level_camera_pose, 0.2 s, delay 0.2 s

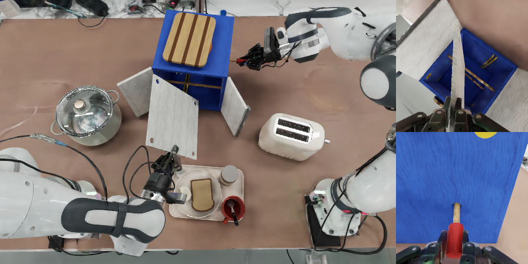R 201 903 681, -82 56 11, 14 1 99, 22. L -90 805 234, 31 25 92, -78 62 10, 6. Camera 1036, 0 94 35, 100 0 0
R550726420418556511514501599022 L478701309531525592422562510006

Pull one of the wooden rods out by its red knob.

R573725416419558511514500599000 L471698311524525594411544511000
